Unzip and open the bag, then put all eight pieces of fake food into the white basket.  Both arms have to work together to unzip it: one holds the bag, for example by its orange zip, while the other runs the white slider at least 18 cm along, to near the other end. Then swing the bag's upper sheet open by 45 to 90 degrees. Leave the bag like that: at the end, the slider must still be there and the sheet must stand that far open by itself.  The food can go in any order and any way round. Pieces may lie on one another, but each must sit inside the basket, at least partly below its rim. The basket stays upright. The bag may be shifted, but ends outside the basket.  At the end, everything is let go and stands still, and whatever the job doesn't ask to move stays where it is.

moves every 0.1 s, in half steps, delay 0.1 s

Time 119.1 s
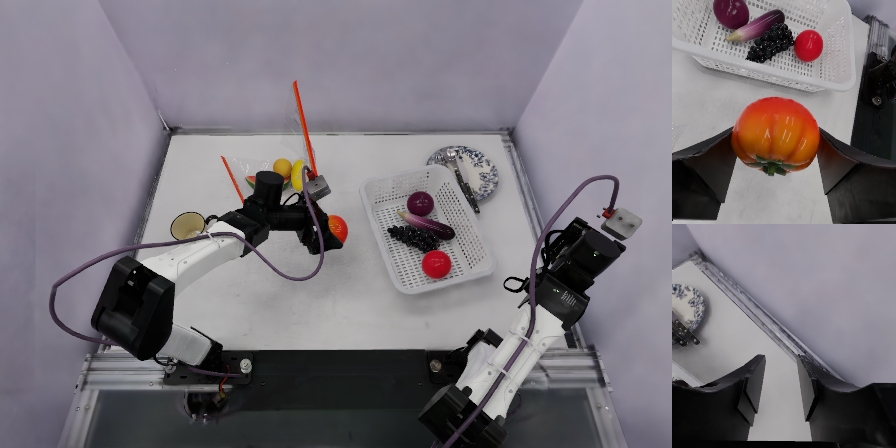C559 R622671348565535567572501430034 L499689367590538519532470410079

L576502533507490507490
L593500534507492507490
L579504528505494506490
L578508526504494507490
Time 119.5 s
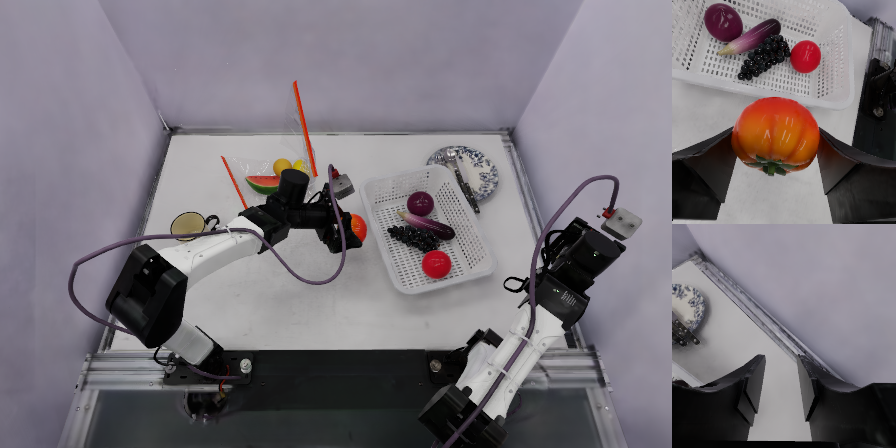C559 R622671348565535567572501430034 L508688368590540520533472410079

L578512526504492507490
L595510527505494509490
L580516519502494509490
L578520518502494509490
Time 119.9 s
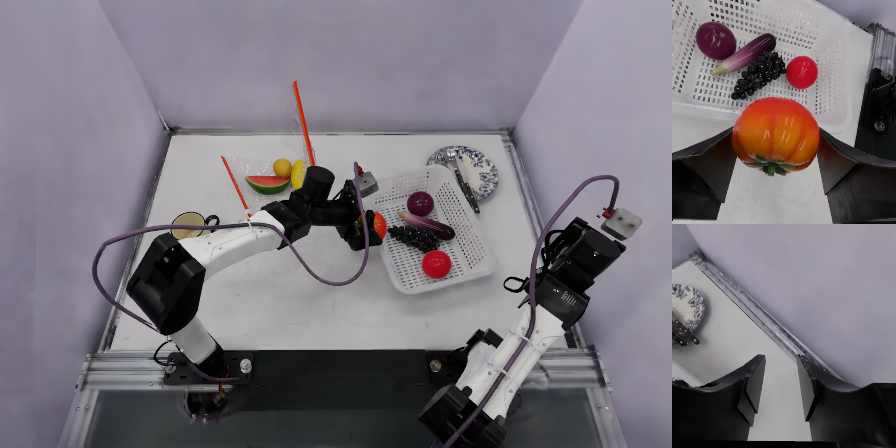C559 R622671348565535567572501430034 L522687368589541519531475408079

L576522520501494510490
L594522523502494511490
L576522517502494509490
L577528510501496510490
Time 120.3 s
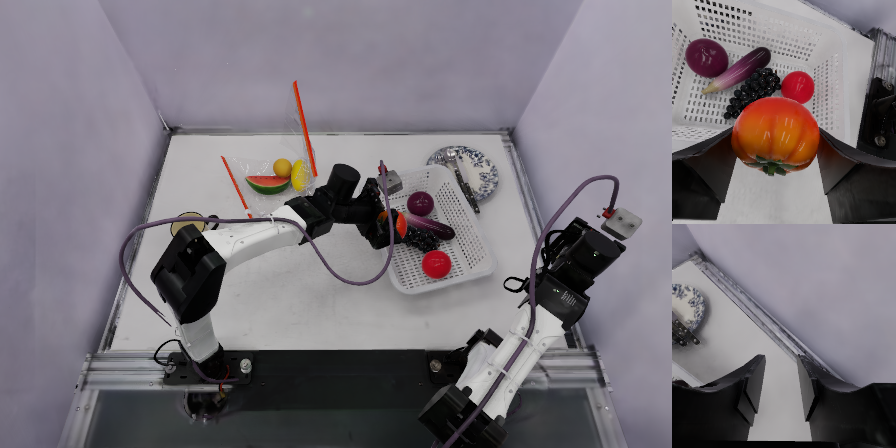C559 R622671348565535567572501430034 L533687369589542519531476408079

L577530513501494510490
L597526520504496510490
L576528517502494509490
L576538509501496510490
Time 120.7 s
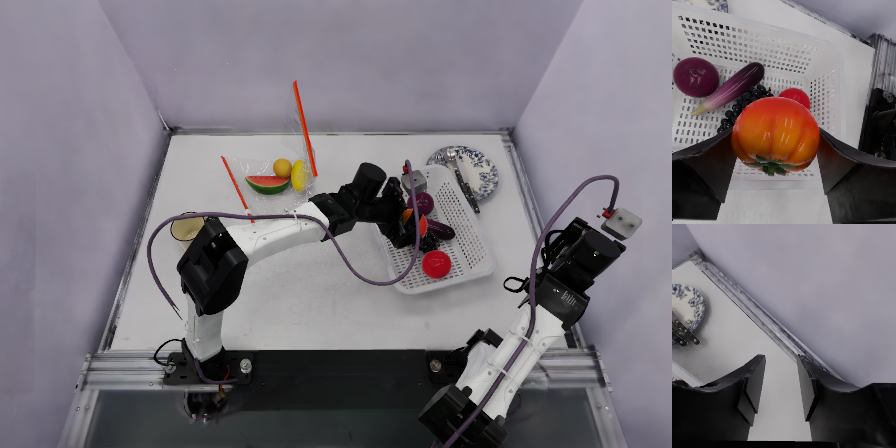C559 R622671348565535567572501430034 L543687370588544519531477408079

L576544509500496511490
L594542517502496509490
L574542513502496509490
L569560507501496510490
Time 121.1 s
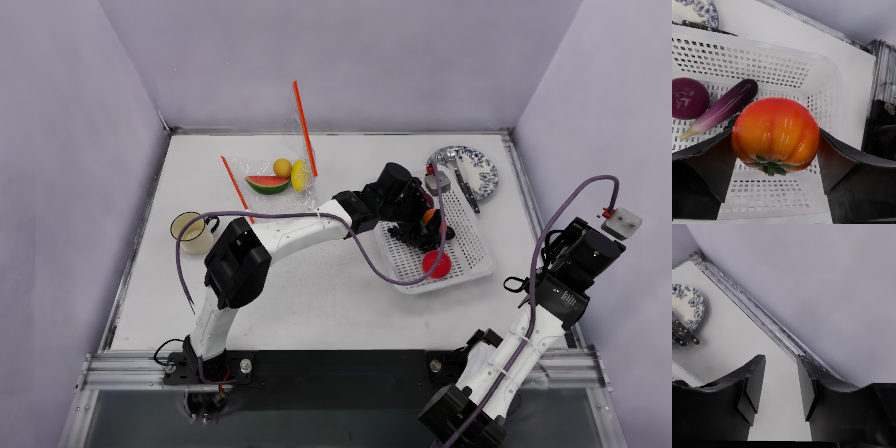C559 R622671348565535567572501430034 L556689370588545518530479407079

L568570509500496511490
L583572516502494509490
L565568511502494509490
L551582505502494509490
